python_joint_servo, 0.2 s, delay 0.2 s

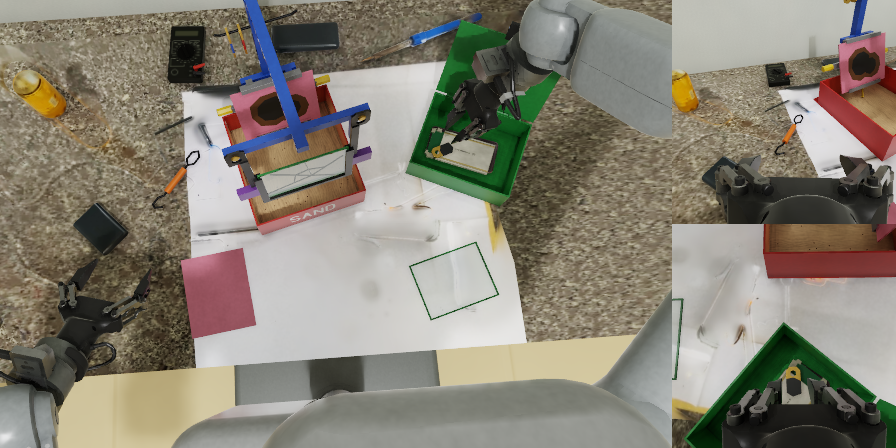R joints 48 49 -114 77 45 4 -56, 516 -239 106, -8 27 -96, 96 27 0, 30. L joints 116 -70 -72 -137 -24 34 32, 298 329 174, 79 -21 -58, -26 -97 1, 89. Camera 129 1 1044, 24 -2 -97, -7 -100 0
right.servo_j([0.838, 0.849, -1.994, 1.336, 0.783, 0.062, -0.985])
right.gripper.move(0.030)
left.servo_j([2.018, -1.221, -1.254, -2.385, -0.411, 0.600, 0.553])
left.gripper.move(0.089)

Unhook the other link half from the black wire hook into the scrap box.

right.servo_j([0.837, 0.848, -1.946, 1.308, 0.873, 0.091, -1.037])
right.gripper.move(0.031)
